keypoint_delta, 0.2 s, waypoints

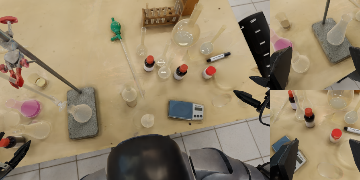R 348 471 149, -52 56 65, 79 2 61, 69. L -340 460 -14, 22 60 77, 97 -2 -26, 80. Camera 691, 0 96 27, 100 0 0

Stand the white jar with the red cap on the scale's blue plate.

R497536511512499516511499501
